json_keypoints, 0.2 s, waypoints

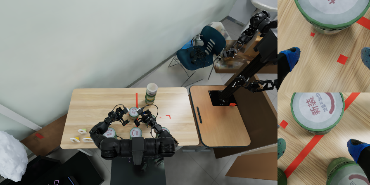R 324 -28 111, 49 41 -77, 64 -77 0, 93. L 341 89 68, 28 -50 -82, -88 -48 -1, 95. Camera -153 18 1322, 51 -3 -86, -3 -100 2
{"right": {"points": [265.1, -77.0, 202.8, 287.8, 15.8, 110.6, 360.6, -71.2, 110.9]}, "left": {"points": [307.6, 148.9, 166.5, 290.8, 61.5, 67.7, 391.3, 116.6, 68.4]}}

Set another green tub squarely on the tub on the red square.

{"right": {"points": [278.3, -64.6, 188.1, 300.8, 28.8, 96.1, 374.6, -58.8, 96.6]}}
